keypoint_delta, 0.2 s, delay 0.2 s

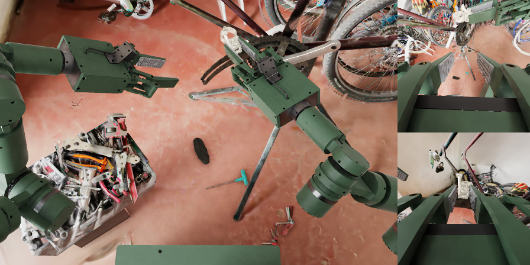R 80 609 493, -45 27 85, 86 -13 50, 25. L -70 614 434, 66 65 37, 50 -1 -87, 48. Camera 1557, 0 90 43, 100 0 0

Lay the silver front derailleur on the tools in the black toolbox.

R482496507509502503465507481 L531499509503499493503497503
